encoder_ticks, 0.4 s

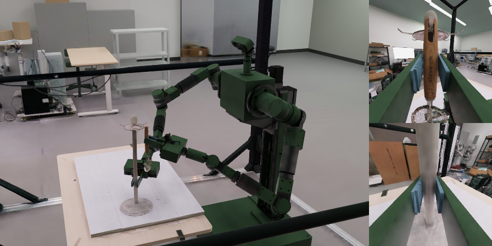R joints -22 102 -12 -51 -67 11 144, 726 210 122, 49 86 -16, 87 -49 2, 18. L joints 62 64 -56 -108 0 14 -37, 668 243 334, 81 -54 24, -56 -83 1, 22. Torso joints 543. Base. Camera 1042 1682 948, -33 -88 -34, -94 35 0
1800,3204,1915,1468,1287,2178,3690,18,2751,2777,1415,814,2045,2203,1623,22,543,0,0,2048

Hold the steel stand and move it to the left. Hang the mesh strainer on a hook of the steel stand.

1800,3204,1915,1469,1287,2177,3691,0,2751,2777,1416,813,2043,2210,1623,40,543,0,0,2048
